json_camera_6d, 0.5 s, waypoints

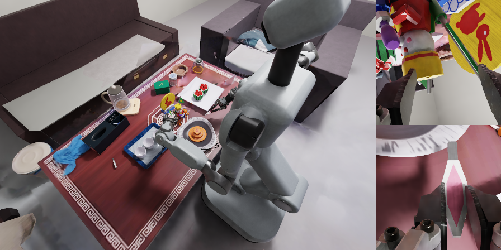R 176 -103 1222, -70 50 51, -49 -85 18, 18. L -107 -74 1099, 5 -47 88, -98 -20 -5, 47. Camera 1035, 0 -56 -83
{"right": {"position": [0.176, -0.103, 1.222], "rotation": [-0.527, 0.128, -0.840, -0.488, -0.855, 0.176], "gripper": 0.018}, "left": {"position": [-0.107, -0.074, 1.099], "rotation": [-0.196, 0.860, 0.471, -0.979, -0.197, -0.047], "gripper": 0.047}}

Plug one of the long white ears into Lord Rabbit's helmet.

{"right": {"position": [0.122, -0.129, 1.190], "rotation": [-0.307, 0.512, -0.802, -0.687, -0.703, -0.185], "gripper": 0.006}, "left": {"position": [-0.090, -0.077, 1.091], "rotation": [-0.454, 0.801, 0.390, -0.890, -0.387, -0.240], "gripper": 0.071}}
